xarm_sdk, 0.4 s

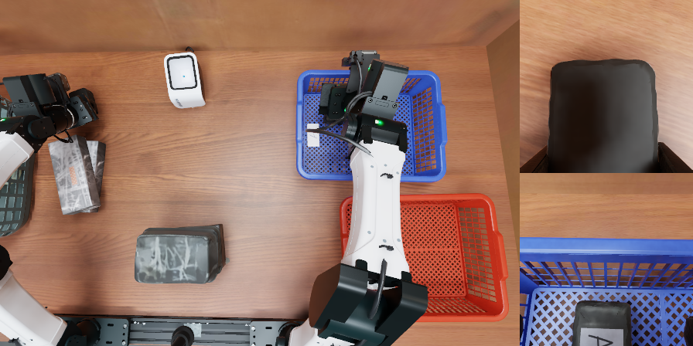R 577 -370 116, 66 0 -75, -1 -100 -1, 85. L 576 323 26, 51 20 -83, 35 -94 -1, 53. Camera 305 -196 699, 13 4 -99, 1 -100 -4
right.set_servo_cartesian([576.7, -369.6, 116.5, -179.4, -41.4, -1.1])
right.set_gripper_position(745)
left.set_servo_cartesian([576.0, 323.5, 25.7, -179.4, -33.4, 19.9])
left.set_gripper_position(461)

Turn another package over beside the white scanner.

right.set_servo_cartesian([549.1, -329.4, 147.8, -161.3, -45.2, -15.5])
right.set_gripper_position(752)
left.set_servo_cartesian([568.1, 309.8, 72.7, -185.3, -34.7, 23.6])
left.set_gripper_position(109)
